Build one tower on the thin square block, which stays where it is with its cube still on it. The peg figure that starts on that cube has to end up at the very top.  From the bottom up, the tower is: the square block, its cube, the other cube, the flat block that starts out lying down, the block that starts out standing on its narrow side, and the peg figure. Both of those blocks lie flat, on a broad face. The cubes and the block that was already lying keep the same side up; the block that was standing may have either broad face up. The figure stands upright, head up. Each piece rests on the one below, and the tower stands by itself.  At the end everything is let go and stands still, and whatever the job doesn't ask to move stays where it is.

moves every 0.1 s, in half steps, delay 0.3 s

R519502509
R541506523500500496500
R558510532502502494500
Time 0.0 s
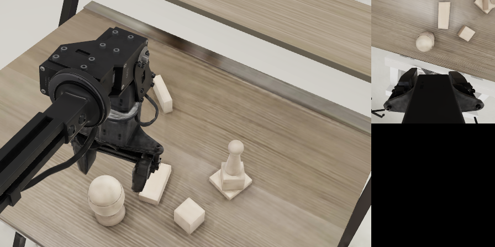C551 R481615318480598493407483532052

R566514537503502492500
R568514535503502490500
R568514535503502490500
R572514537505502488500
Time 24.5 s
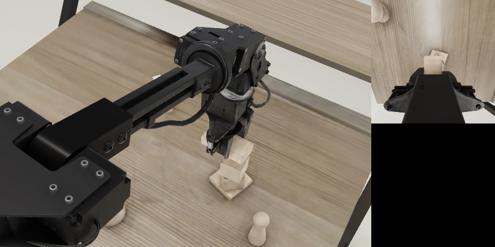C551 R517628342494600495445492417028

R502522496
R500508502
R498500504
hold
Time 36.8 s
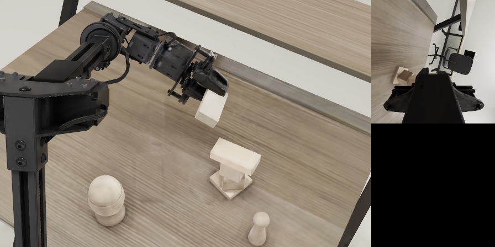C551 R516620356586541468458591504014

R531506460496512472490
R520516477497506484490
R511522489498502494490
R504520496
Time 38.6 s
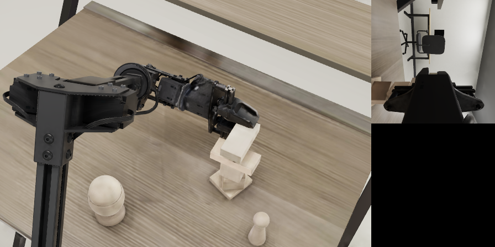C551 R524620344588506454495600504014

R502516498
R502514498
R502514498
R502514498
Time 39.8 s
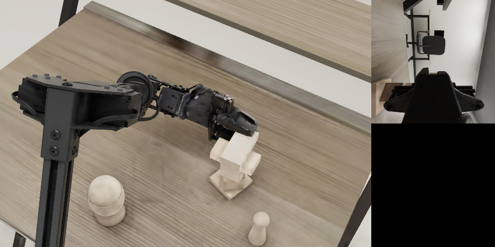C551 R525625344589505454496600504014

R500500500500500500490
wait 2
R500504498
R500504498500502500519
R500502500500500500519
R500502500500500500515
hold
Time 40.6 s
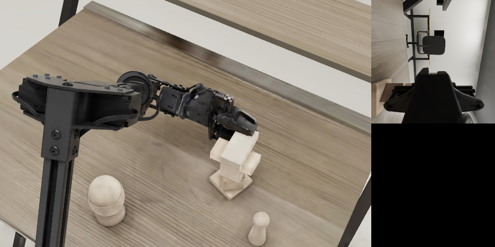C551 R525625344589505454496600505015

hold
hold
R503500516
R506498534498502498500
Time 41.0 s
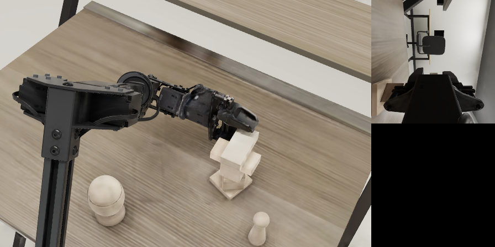C551 R525625344589505454496600505031

R507476545505500510500
R505452544510496525500
R505434520521496540500
R504426496529498552500
R502436466528496554521
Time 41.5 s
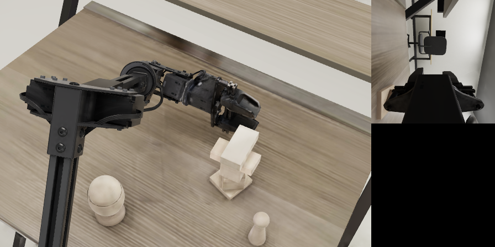C551 R526624351588510454492599506031

R504452442528498554521
R503478426526498556512
R501494424528496554500
R501506422526498554500
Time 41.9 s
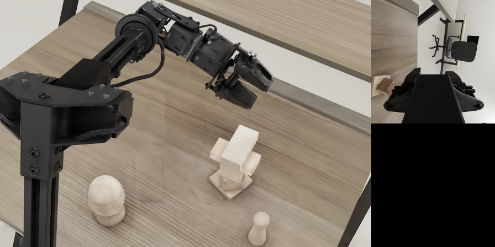C551 R527614349579549462456587521045

R501508424526498554500
R501512426528498554500
R501516428528498554500
R500528434528500554500
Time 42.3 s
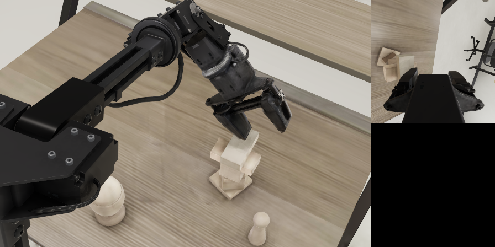C551 R527617335552582476425557532051

R500540440527500552500
R501548458521500544500
R502552474516502535500
R499544488509502521500
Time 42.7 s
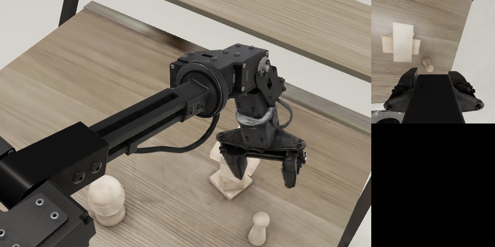C551 R526624322514599495408515536051

R498540494503502510500
R498526500
R498520500
R498510502
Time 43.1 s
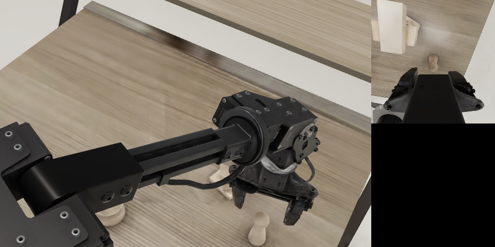C551 R526633317494600504407493537051

R498500502500500500500
hold
hold
hold
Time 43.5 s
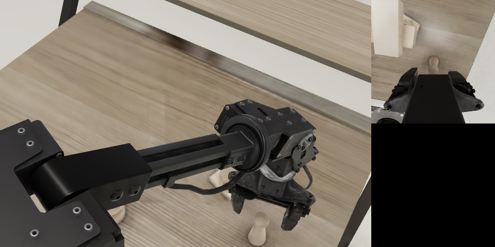C551 R526636317494600505407492536051

hold
R500514500
R498526498
R498526496
R498524498
R498520500
R498520498
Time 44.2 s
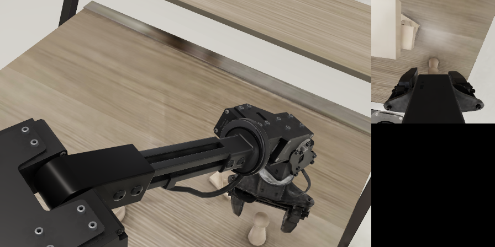C551 R526638317494600505407493536051

R498516500
R498516500
R498516500
R500508502500500502460
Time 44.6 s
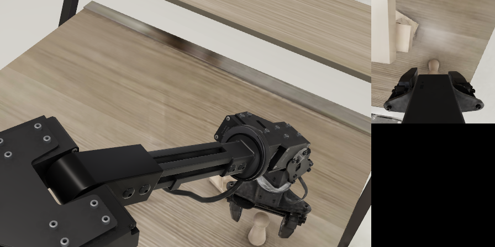C551 R526642317494600505407493537051

R500500504500500502460
R498498502500500500462
R498502502500500500480
R498500500500500500481
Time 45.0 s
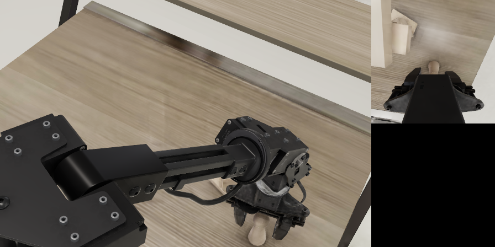C551 R526644317494600505407493537030

R500500500500500500481
R502482500
R504462500
R502434500
R502406502
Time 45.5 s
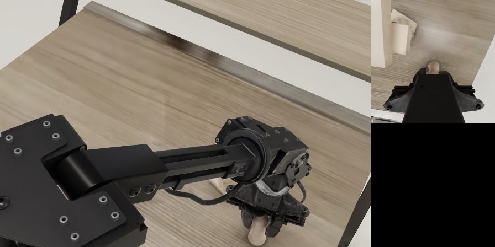C551 R526644317494600504407492537020

R497396512
R493394522
R485410545
R475430570502498500490
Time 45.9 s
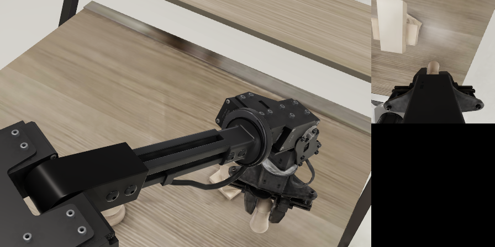C551 R525631317492600503407491537020

R473458574
R475480568
R481494549
R485504539502498500490
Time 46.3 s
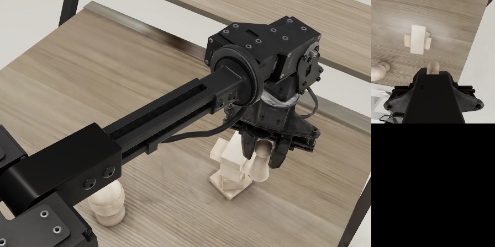C551 R523613326494600505408493537020

R490512535
R490512529
R493516518
R495518508
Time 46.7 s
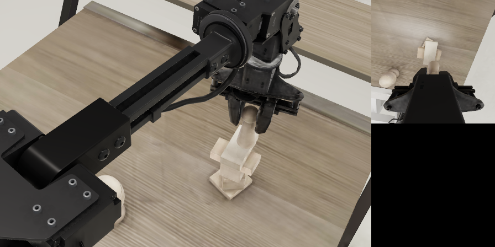C551 R520612335494600504407492537020

R494520504
R494518504498500502490
R494516504
R496518504
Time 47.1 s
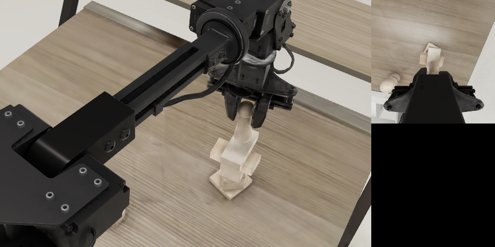C551 R520614338494600505407493537020

R498512502
R500504500
R502496498
hold
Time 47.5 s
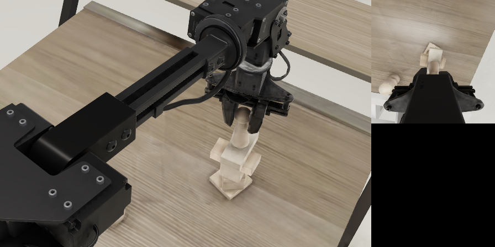C551 R519617338494600505407493537020

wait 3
R498506502
R496512504
R496512504
R496514502
R498514502
R498512502
R498510502
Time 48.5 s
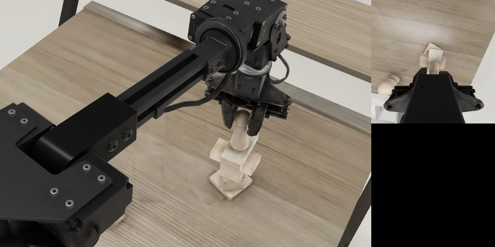C551 R519618338494600504407492537020

R498510502
R498512502
R500500500
R500500500
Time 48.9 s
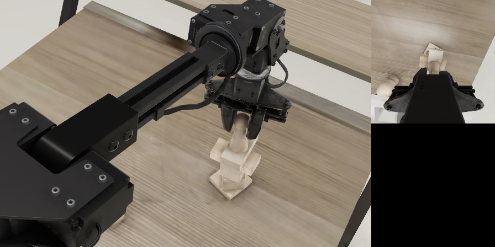C551 R519620338494600504407492537020

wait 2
R496506502500500502533
R494508504500500502533
R494506504500500502527
R496500504500500502509
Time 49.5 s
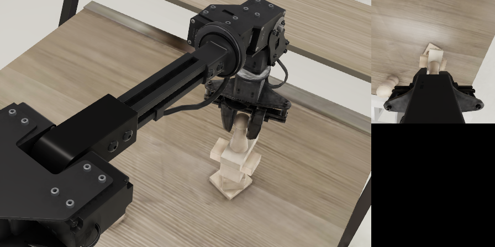C551 R519620338494600505407493537022

R498482504502500500500
R498468504
R498448502
R496434502
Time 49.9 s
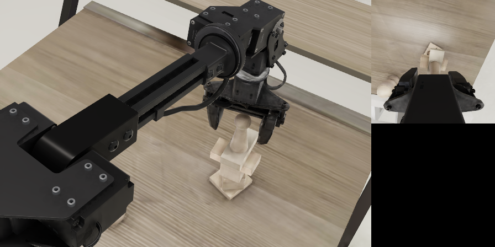C551 R518620338493600504407492537051

R485438487
R474446472502500500500
R476464474
R483480485
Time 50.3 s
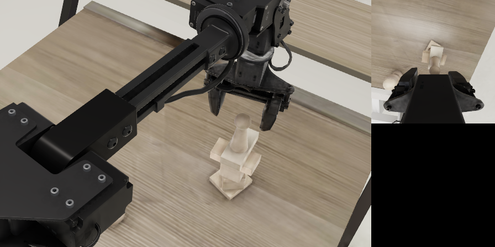C551 R518612338492600503407492537051

R487490489
R487490489
R489490491
R496492496500500498500
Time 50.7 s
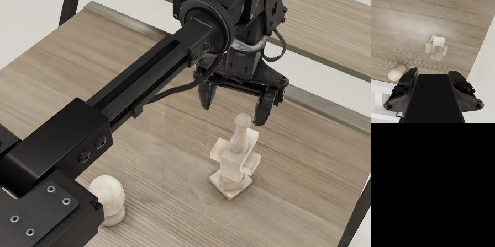C551 R515606334493600504407492537051

R502494500
R502496500
R500496498
hold
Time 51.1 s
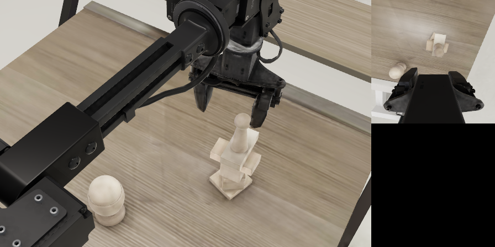C551 R514605333493600504407492537051

hold
hold
hold
hold
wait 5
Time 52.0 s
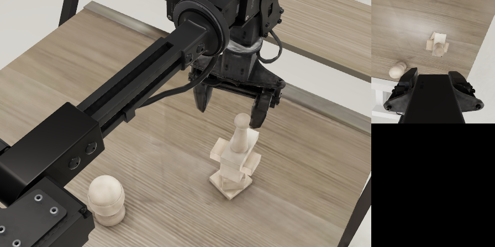C551 R514605333492600504407492537051

hold
hold
hold
hold
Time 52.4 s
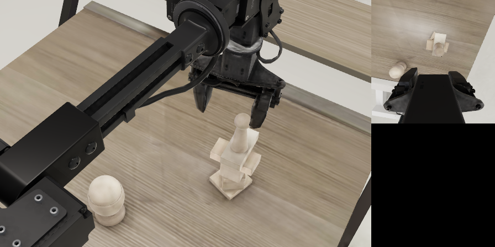C551 R514605333492600504407492537051

hold
hold
hold
hold
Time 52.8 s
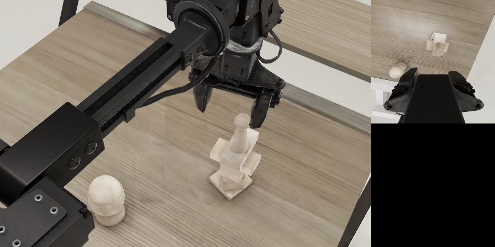C551 R514605333492600504407492537051

done
